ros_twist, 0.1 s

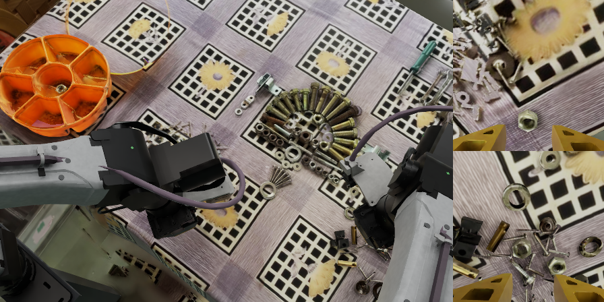R 422 -191 70, 11 -1 -99, 91 -41 11, 25. L 242 78 57, 12 -8 -99, -49 -87 2, 28. Camera 154 -91 749, 29 23 -93, 61 -79 0

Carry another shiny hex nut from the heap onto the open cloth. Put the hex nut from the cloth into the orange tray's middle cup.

right_twist: {linear: {x: -0.007, y: -0.005, z: -0.029}, angular: {x: -0.01, y: 0.11, z: -0.02}}
right_gripper: {position: 0.024}
left_twist: {linear: {x: -0.004, y: 0.002, z: -0.024}, angular: {x: 0.05, y: 0.08, z: 0.00}}
left_gripper: {position: 0.028}
